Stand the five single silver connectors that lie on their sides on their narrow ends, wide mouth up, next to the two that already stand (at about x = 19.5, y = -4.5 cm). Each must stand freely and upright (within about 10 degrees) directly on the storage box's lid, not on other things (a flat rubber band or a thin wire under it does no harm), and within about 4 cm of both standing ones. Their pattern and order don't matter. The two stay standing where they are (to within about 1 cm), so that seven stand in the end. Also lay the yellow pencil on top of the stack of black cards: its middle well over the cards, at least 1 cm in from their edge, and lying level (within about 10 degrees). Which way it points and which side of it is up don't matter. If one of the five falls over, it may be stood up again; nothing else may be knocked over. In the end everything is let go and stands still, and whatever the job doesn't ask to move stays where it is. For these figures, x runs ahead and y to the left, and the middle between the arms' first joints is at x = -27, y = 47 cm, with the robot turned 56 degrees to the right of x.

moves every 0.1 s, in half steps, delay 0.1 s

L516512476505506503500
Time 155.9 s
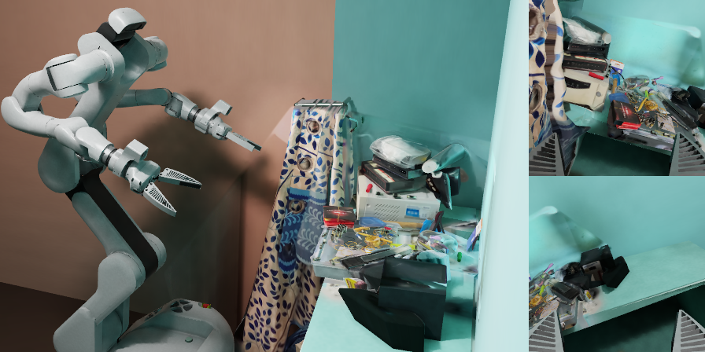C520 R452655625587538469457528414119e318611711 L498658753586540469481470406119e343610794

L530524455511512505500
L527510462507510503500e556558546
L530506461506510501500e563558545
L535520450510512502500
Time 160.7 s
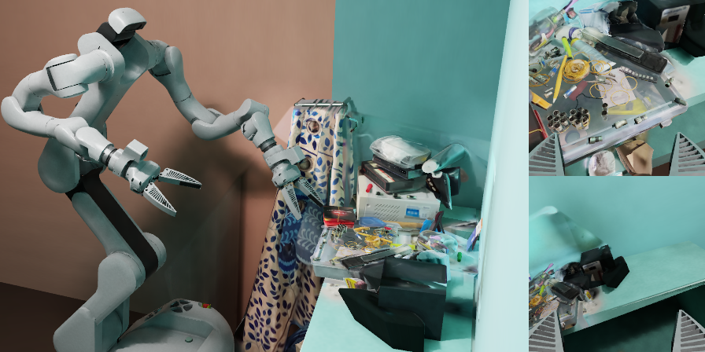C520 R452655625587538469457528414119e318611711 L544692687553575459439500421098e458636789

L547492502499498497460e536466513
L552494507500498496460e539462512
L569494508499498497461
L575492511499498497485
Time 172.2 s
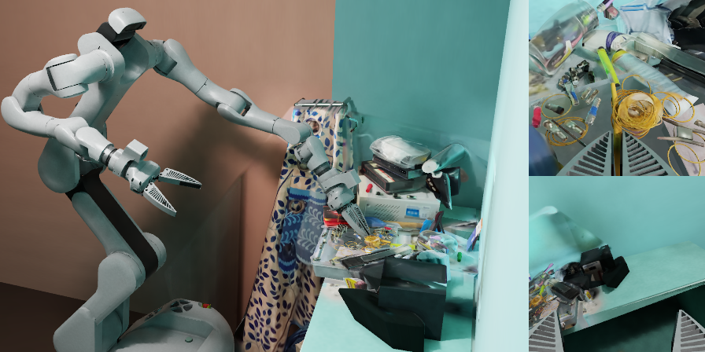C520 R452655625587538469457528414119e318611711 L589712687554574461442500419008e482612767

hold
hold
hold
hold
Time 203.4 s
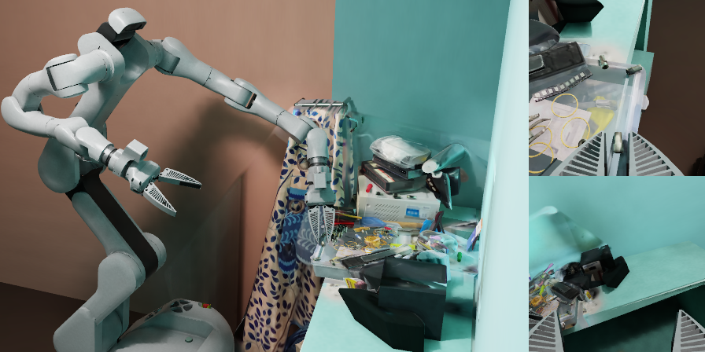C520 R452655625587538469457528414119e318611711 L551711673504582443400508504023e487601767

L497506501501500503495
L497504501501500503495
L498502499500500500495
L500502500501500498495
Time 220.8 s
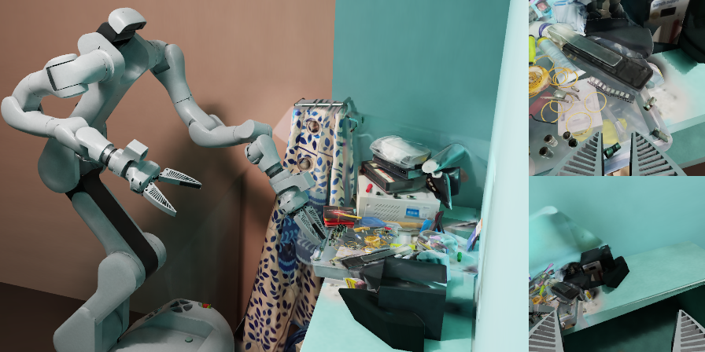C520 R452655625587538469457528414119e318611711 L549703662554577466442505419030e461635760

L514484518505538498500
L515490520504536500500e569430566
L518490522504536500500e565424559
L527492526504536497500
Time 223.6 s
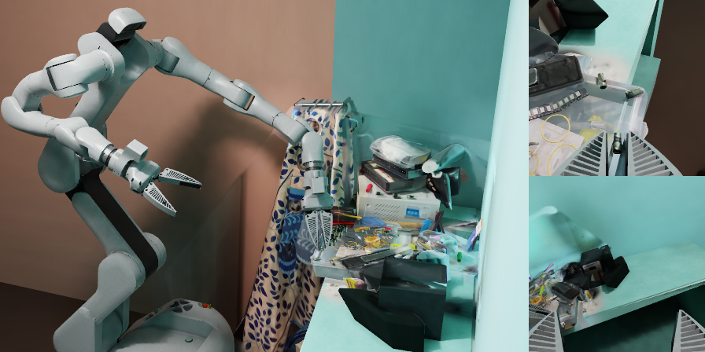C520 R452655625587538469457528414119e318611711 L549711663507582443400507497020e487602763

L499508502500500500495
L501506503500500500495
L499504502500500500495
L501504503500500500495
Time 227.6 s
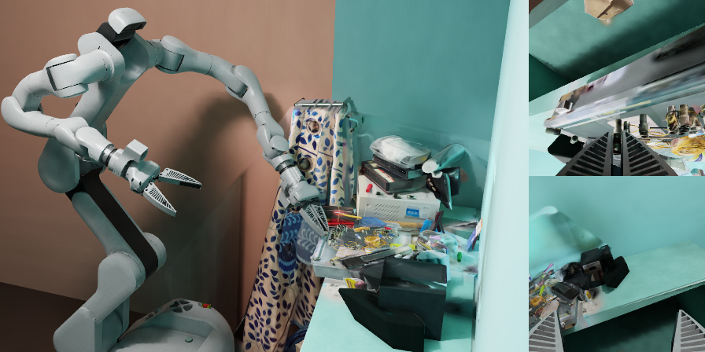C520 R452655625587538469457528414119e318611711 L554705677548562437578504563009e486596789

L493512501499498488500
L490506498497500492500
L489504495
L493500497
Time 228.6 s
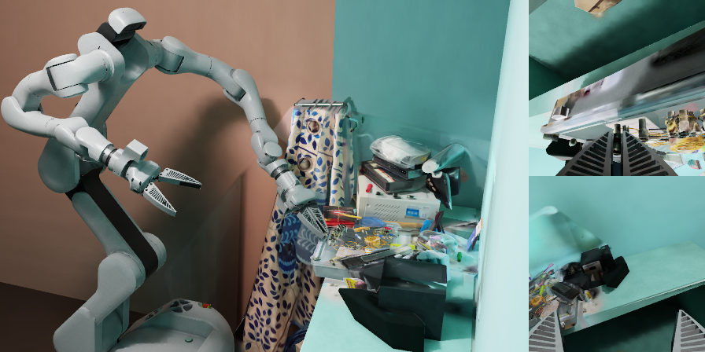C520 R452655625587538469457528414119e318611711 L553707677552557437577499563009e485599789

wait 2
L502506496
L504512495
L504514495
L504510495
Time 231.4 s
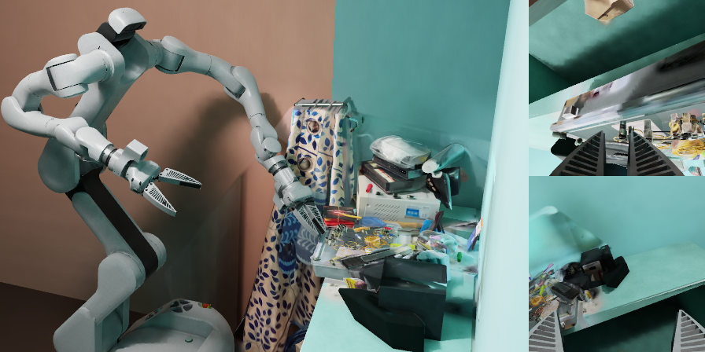C520 R452655625587538469457528414119e318611711 L549705677548562438576506565029e485596791

L489480424500494529500
L489490435501494522500
L496490463486468535500
L502496487469442552500
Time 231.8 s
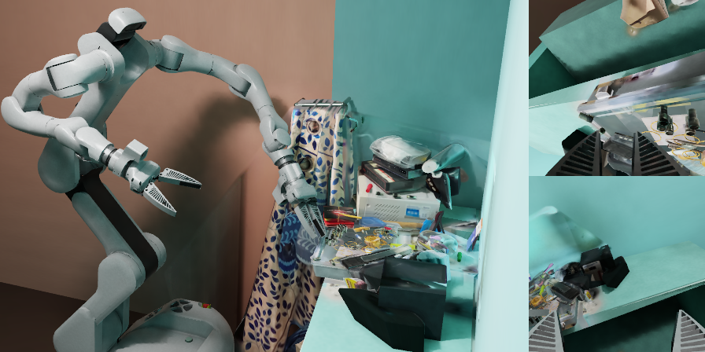C520 R452655625587538469457528414119e318611711 L547701664539570440567524571034e488593782

L500508504464432558500
L498514510466430559500
L497512507465432561500e472560522
L493514506463432560500e469562519
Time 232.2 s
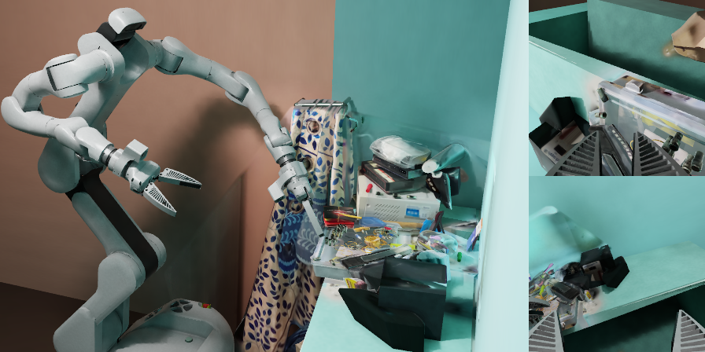C520 R452655625587538469457528414119e318611711 L549698663539570440512561578034e486600785

L483528508464432563500
L484520506465432561500
L490512502466432559500
L486516502465432561500
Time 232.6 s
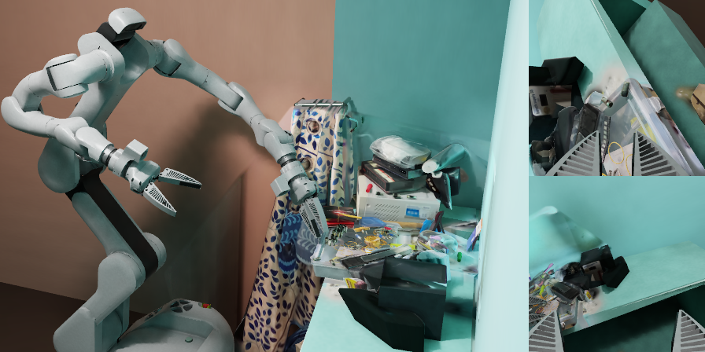C520 R452655625587538469457528414119e318611711 L549699664539570440443570544034e479612787

L485514499464432563500
L485516499465432561500
L484514497463432560500e451572477
L480516495462434562500e446576468
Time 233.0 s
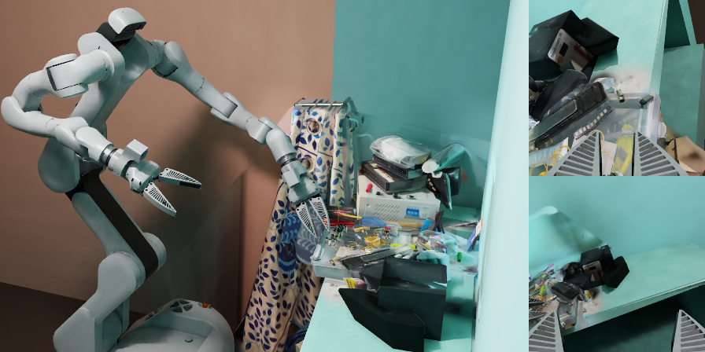C520 R452655625587538469457528414119e318611711 L550699665540570441412547495034e474620785

L466524464479458550500
L463524443497484534500
L481500438501494522500
L491492449499496515500
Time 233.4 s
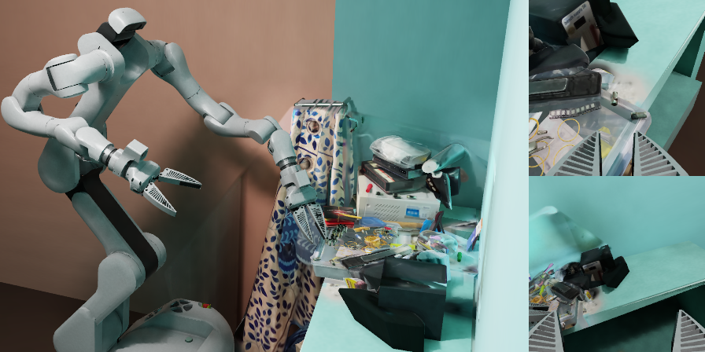C520 R452655625587538469457528414119e318611711 L546703659534575443407517467034e471627775

L490500460499496515500
L489506468499496515500
L490506473500496513500
L493504477499498511500
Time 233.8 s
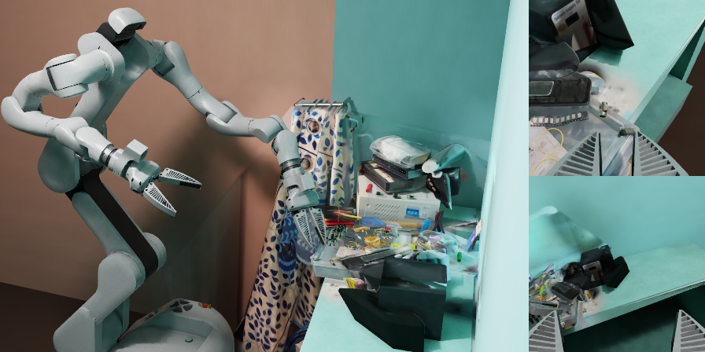C520 R452655625587538469457528414119e318611711 L545704653529578445407509464034e474624766

L494502480498498508500
L494500484498498508500
L494500484499498506500
L498500486499498506500
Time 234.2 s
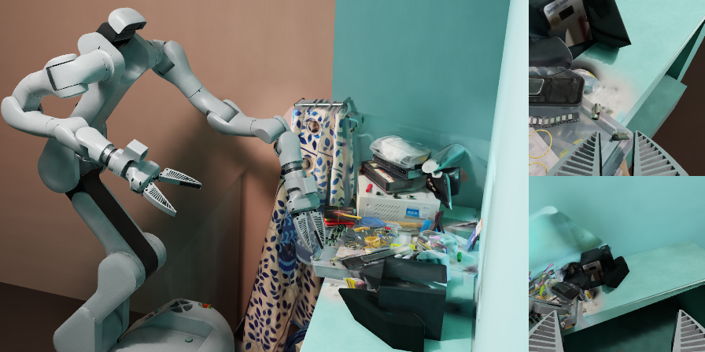C520 R452655625587538469457528414119e318611711 L544706651525580446407504463034e475622761

L498500486498498508500
L497498488499498506500
L499494488
L499494493
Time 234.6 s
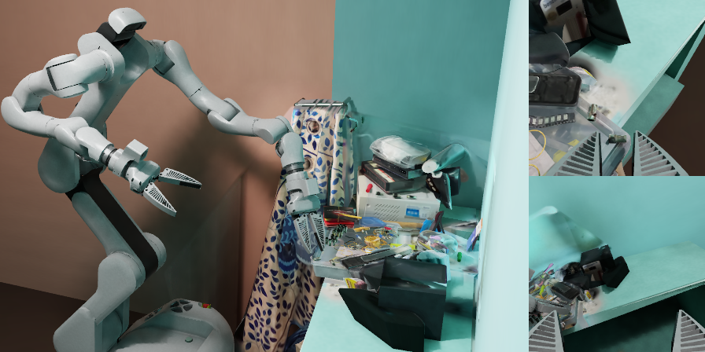C520 R452655625587538469457528414119e318611711 L544707649523581447408501461034e476620758

L500496496
L500496496
L500494496
L499496497
hold
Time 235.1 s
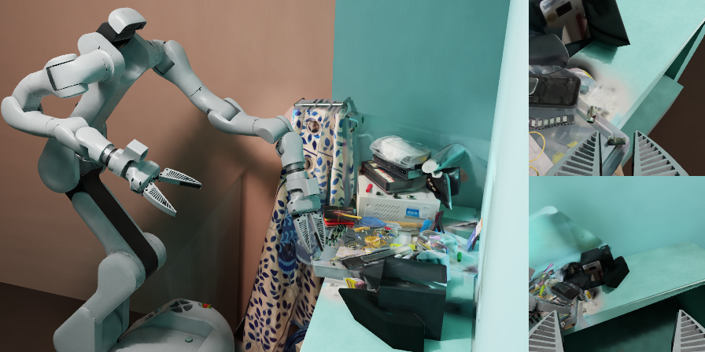C520 R452655625587538469457528414119e318611711 L544706649523581447408500461034e476620758

hold
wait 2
L503512493500504500500
L507526486500508500500
L506524487500506500500
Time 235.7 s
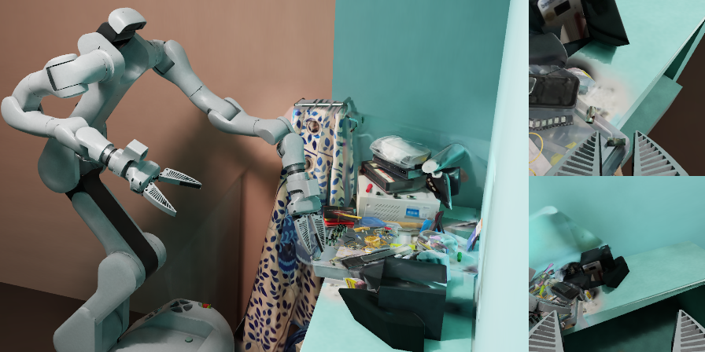C520 R452655625587538469457528414119e318611711 L544709647521581446407500463034e476619757

L506514492
L502510496
L501508498
L502506501
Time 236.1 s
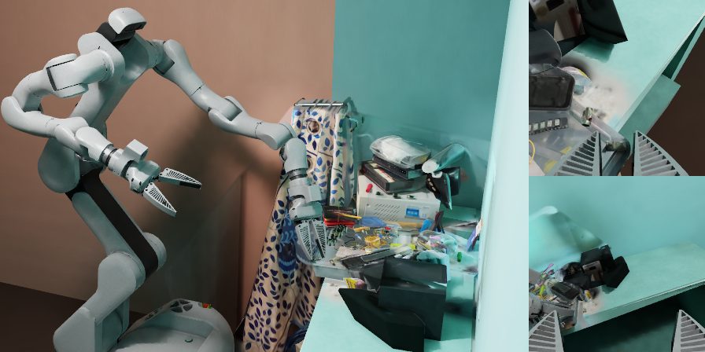C520 R452655625587538469457528414119e318611711 L544711646521581445407499464034e477617755

L502506501
L500504500501502498495
L500502500501502498495
L500502500501502498495
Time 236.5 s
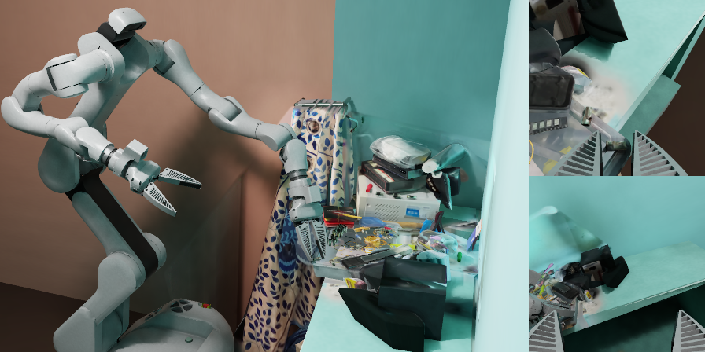C520 R452655625587538469457528414119e318611711 L545712646521581445407499464031e477617754

L500502500501502498495
L500502500501500498495
L500500500500500500495
L501502503500500500495
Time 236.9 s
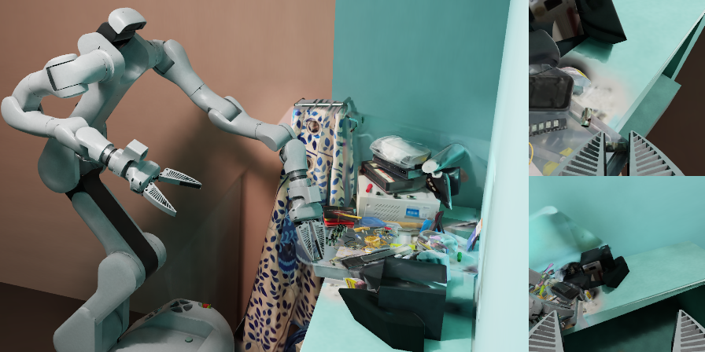C520 R452655625587538469457528414119e318611711 L544712646521581445406500465023e477617754

L502500501500500500495
L502500501500500500495
L500500500500500500495
L500500500500500500495
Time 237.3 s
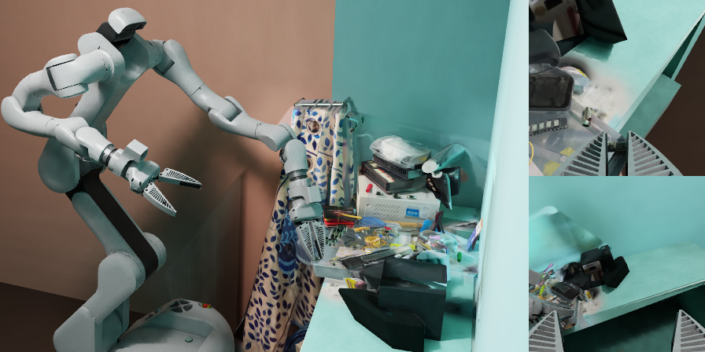C520 R452655625587538469457528414119e318611711 L545712646521581445406500465020e477617754

L500492500500500500508
L500482500
L503482504500484500500
L506488507500466500500
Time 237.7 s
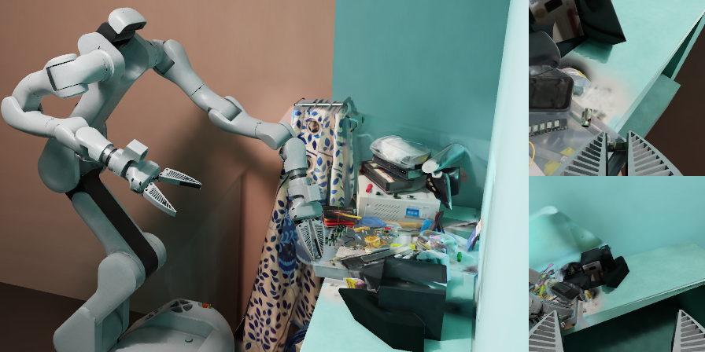C520 R452655625587538469457528414119e318611711 L545710647522581446407501462020e476619755

L490502506499462502500
L480506504498462504500
L482506505498462504500
L482506500498464504500
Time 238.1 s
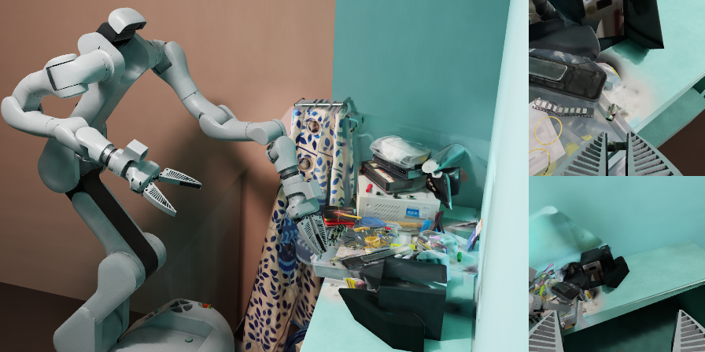C520 R452655625587538469457528414119e318611711 L548708650537581455422502438020e468627752

L488506503499462502500
L488504503499462502500
L484502501498462504500
L489500499497462501500
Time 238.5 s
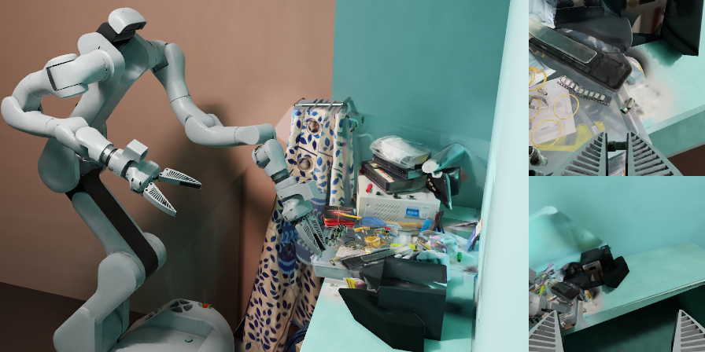C520 R452655625587538469457528414119e318611711 L548709653548581467442502418020e457633743

L492502498497462501500e467502462
L491504500497462501500e477496469
L498504508497462501500
L495504502497464501500
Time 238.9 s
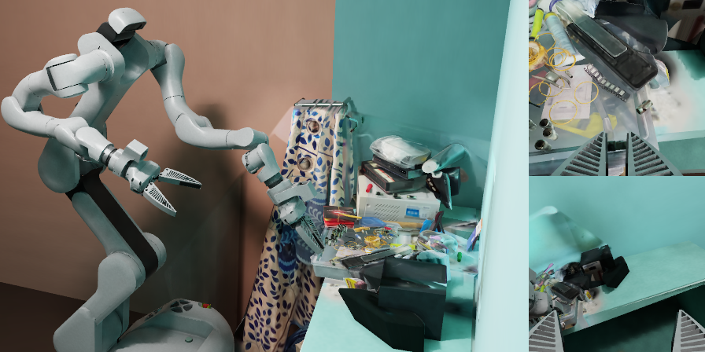C520 R452655625587538469457528414119e318611711 L547709656557581483470501405020e451633735

L497504501499478502500
L504500502500476500500
L503502504498464499500
L505504503498476499500
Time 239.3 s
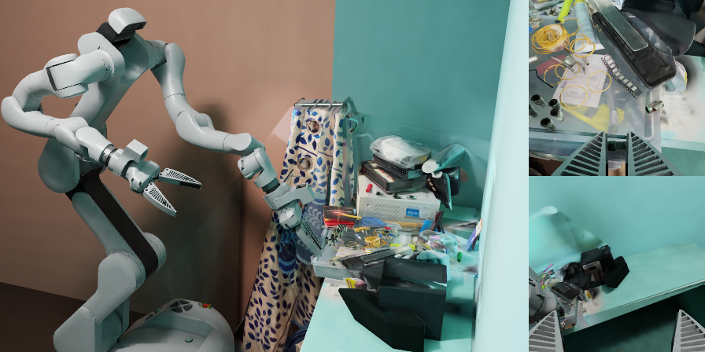C520 R452655625587538469457528414119e318611711 L547711656558581493487501401020e452630732

L508504502498492499500
L503502499500500500514
L499500497500500500510
L500500496500500500505
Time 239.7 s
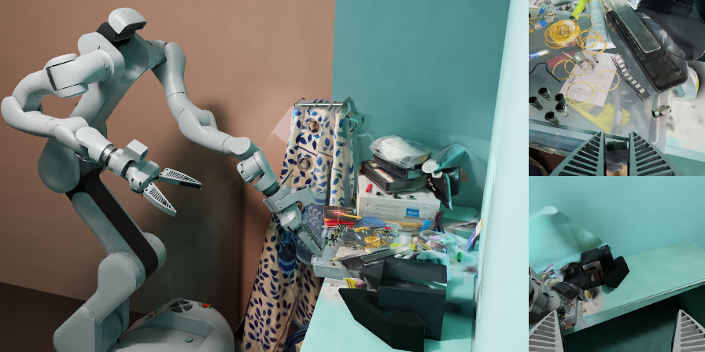C520 R452655625587538469457528414119e318611711 L547712657559581497494501400029e455627731

hold
hold
hold
hold
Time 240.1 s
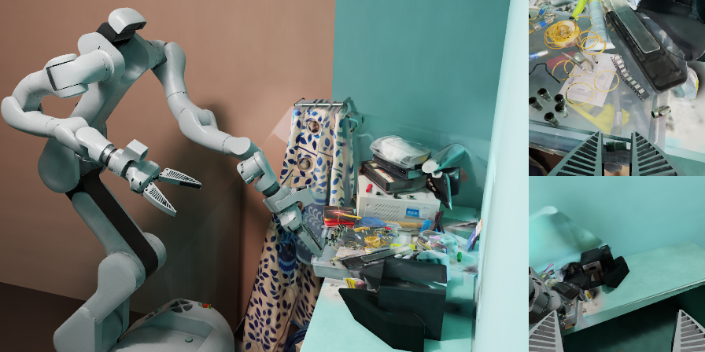C520 R452655625587538469457528414119e318611711 L548712657559581497494501400029e455627731

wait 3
L499486497
L499472497
L497476496498516499500
L495490496499532497500
L495502506501538498500
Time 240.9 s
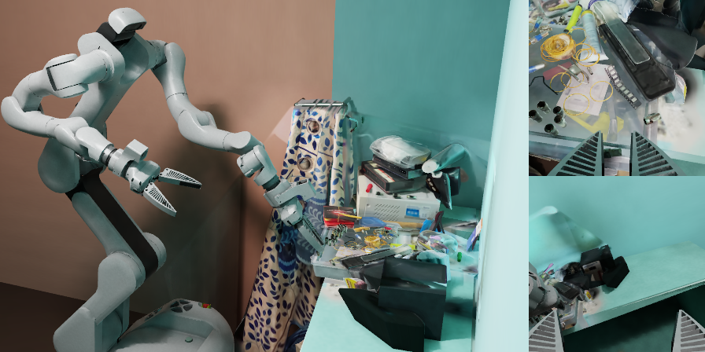C520 R452655625587538469457528414119e318611711 L548706655560580490483500401029e454630735

L496502509503540499500
L498498510504538497500
L500496509502538496500
L500496509502538496500e540500574
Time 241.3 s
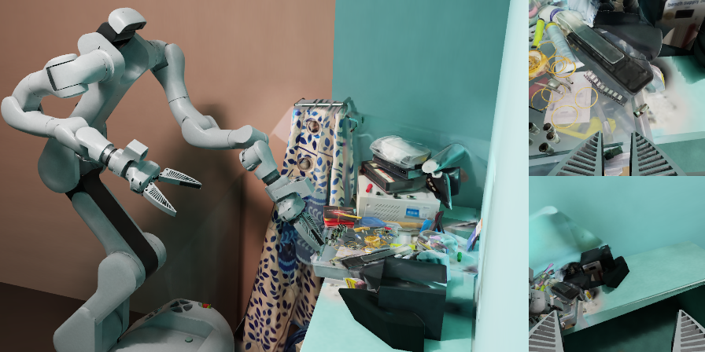C520 R452655625587538469457528414119e318611711 L547705655557579476459502409029e456634745

L503496512503538495500
L510490516503538495500
L511488514503538495500
L511488514503538495500
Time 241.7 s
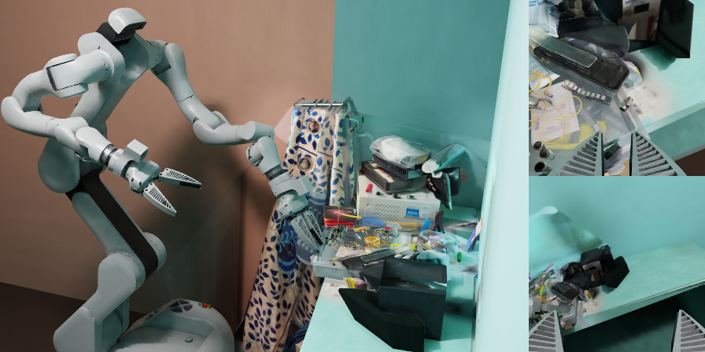C520 R452655625587538469457528414119e318611711 L546705655550578461435504425029e465632759

L510488516503538495500
L515488516501536494500
L518488517501536494500
L518490517501536494500
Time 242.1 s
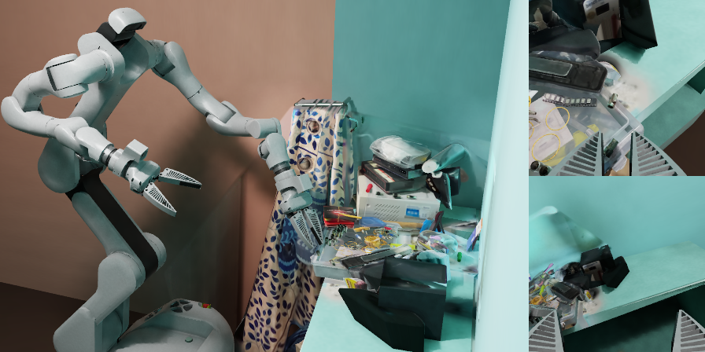C520 R452655625587538469457528414119e318611711 L544705656538577449416506446029e474624770

L520490518502536492500
L518492513502538492500
L517494510499538493500
L519492507499536493500
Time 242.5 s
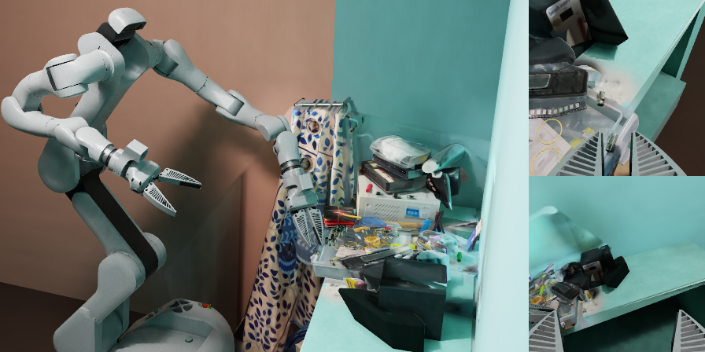C520 R452655625587538469457528414119e318611711 L544706658524577441404509472029e481613775

L515496505501536494500
L513494502501538494500
L512492499499538493500
L510490494498522495500
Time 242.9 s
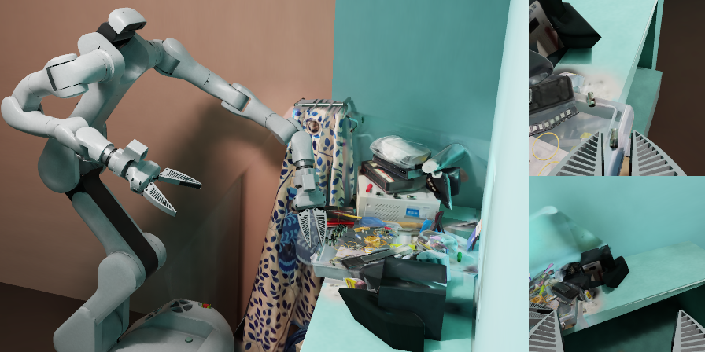C520 R452655625587538469457528414119e318611711 L545707659510577437401513500029e485607773

L508490493498506499500
L500496496
hold
L497496496
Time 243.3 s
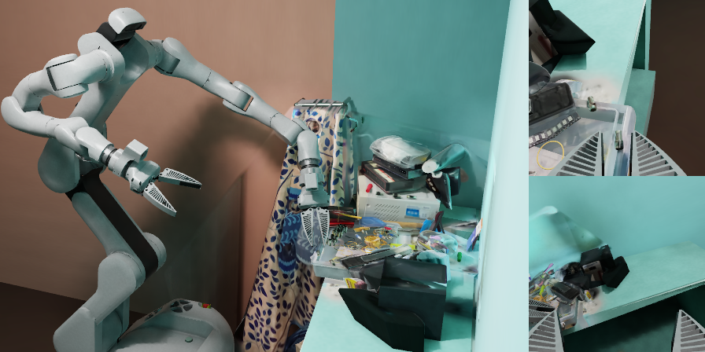C520 R452655625587538469457528414119e318611711 L546706659507576436401514505029e486604770

L497496496
hold
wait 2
L501512494500496500495
L502526487500492500495
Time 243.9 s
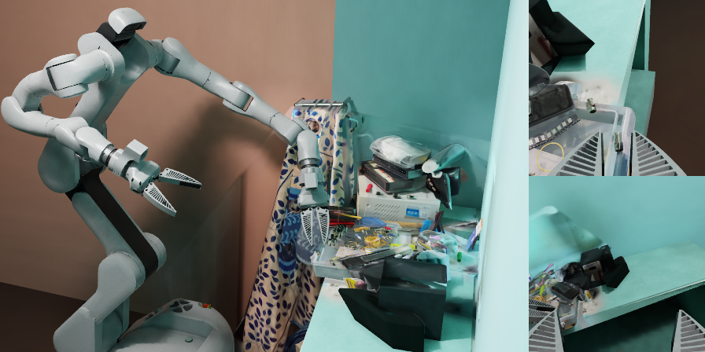C520 R452655625587538469457528414119e318611711 L546706658507576436401514505028e486605770

L498530490500494500495
L496524494500496500495
L497514496500498500495
L496510498
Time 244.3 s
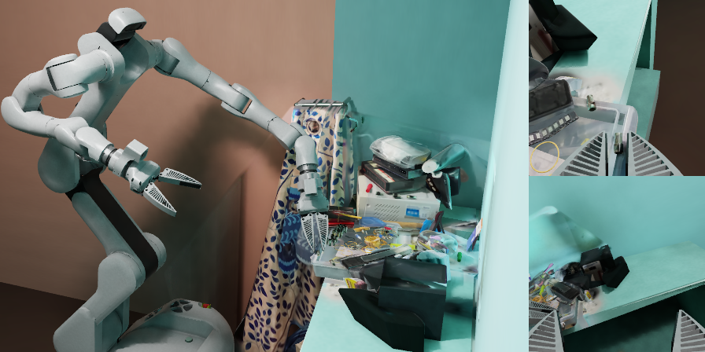C520 R452655625587538469457528414119e318611711 L546710657510576436401514502020e485606768

L500508500
L500508500
L498506499500500500495
L497506501500500500495
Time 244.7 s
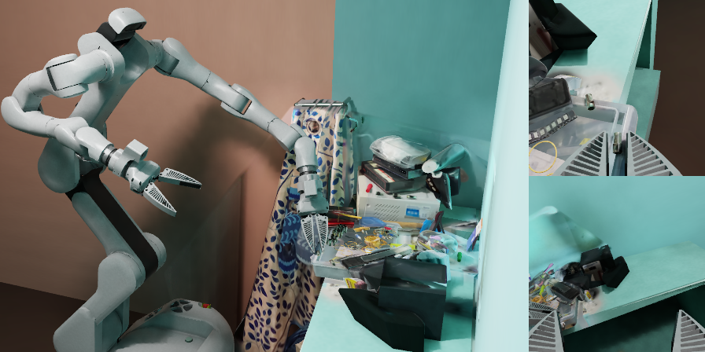C520 R452655625587538469457528414119e318611711 L546711657510576436401514502016e485607767

L499504502500500500495
L500504500500500500495
L500504500500500500495
L500502500500500500495
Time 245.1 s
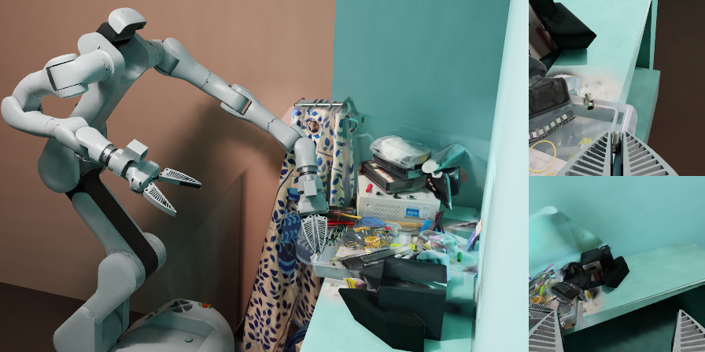C520 R452655625587538469457528414119e318611711 L546711657510576436401514502009e485607767

L499502502500500500495
L499502502500500500495
L499490502500500500508
L499478502
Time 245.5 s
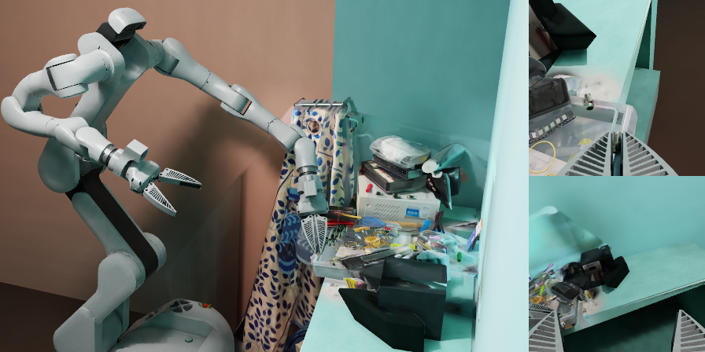C520 R452655625587538469457528414119e318611711 L546711657510576436401514502009e485607767

L506460501502512490500
L513448500503524479500
L516444517502522468500
L516446536498514462500
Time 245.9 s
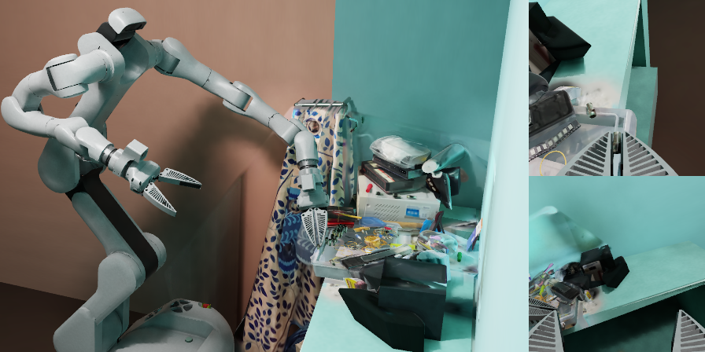C520 R452655625587538469457528414119e318611711 L546704657510576436404523512009e486604771

L509474533507540448500
L501500521517568435500
L503488499517580431500
L508482497515580430500
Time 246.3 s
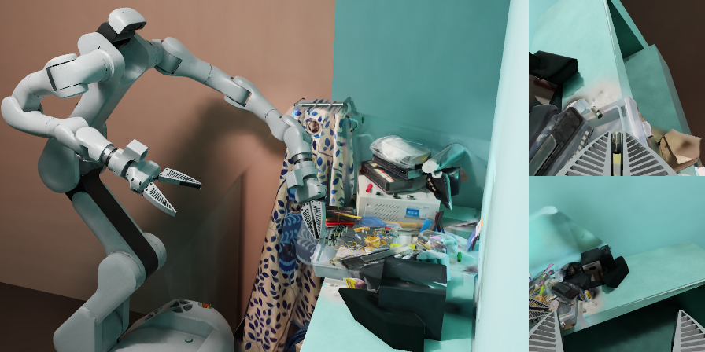C520 R452655625587538469457528414119e318611711 L547701662518575436431555546009e486601780

L508484497518582429500e512472484
L506484496518582429500e512470479
L499488493516582433500
L501488494519580432500
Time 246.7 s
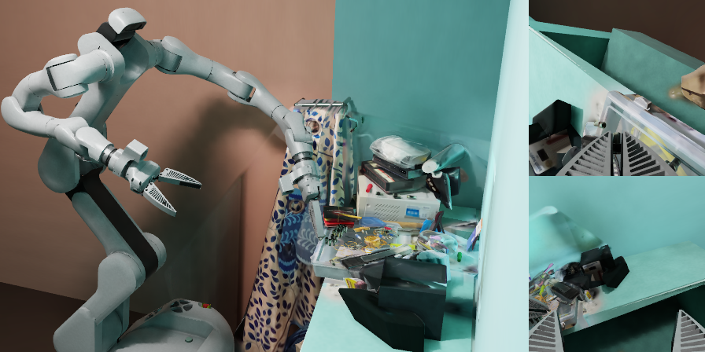C520 R452655625587538469457528414119e318611711 L548701662518574436503565576009e489595777

L506482492517580431500
L502480487517582431500
L508480521512550446500
L515474547502518463500
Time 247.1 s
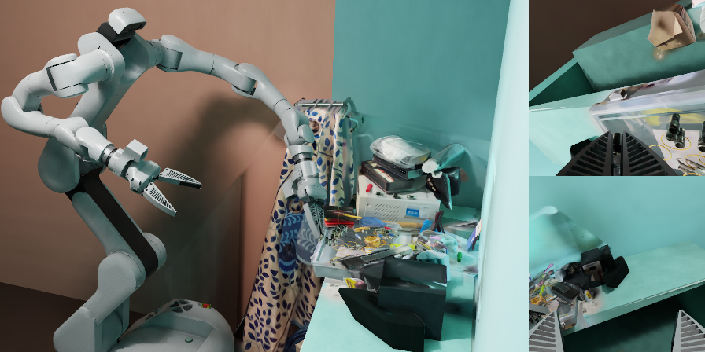C520 R452655625587538469457528414119e318611711 L548700663520574436573533560009e490588776

L516486556499504475500
L513502552499502478500e484512563
L509512551502504477500
L506516547503504479500
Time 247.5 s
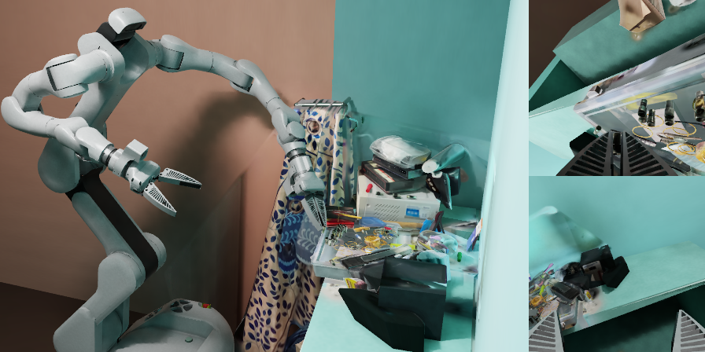C520 R452655625587538469457528414119e318611711 L550699673529570435579520558009e489588787

L505510536502502486500
L505514522502502487500
L505518513502502487500
L500520509501502489500
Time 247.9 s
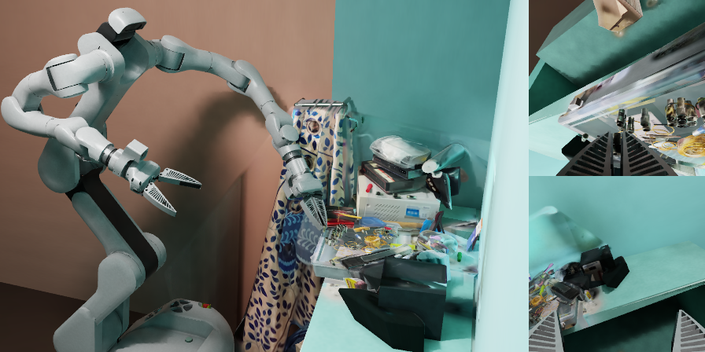C520 R452655625587538469457528414119e318611711 L552702679536568436582510556009e486590792

L499514506502500490500
L499512506502500492500
L498508504501502494500
L499510506501502494500
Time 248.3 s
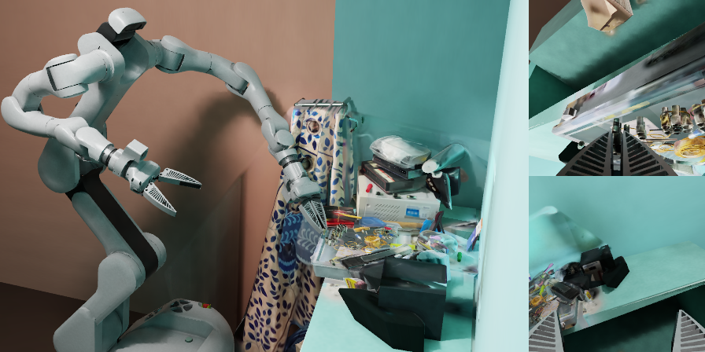C520 R452655625587538469457528414119e318611711 L552705681540566436583503555009e486593793

L502510505501500494500
L500510504501500494500
L499506502
hold
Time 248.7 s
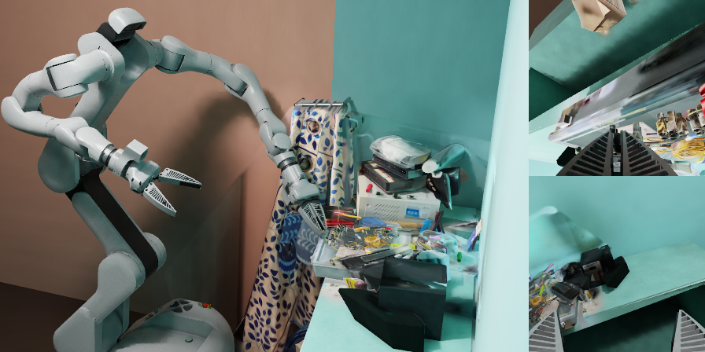C520 R452655625587538469457528414119e318611711 L552707682542565436583500555009e485594793

hold
hold
L504506497
L506510496
L504512495
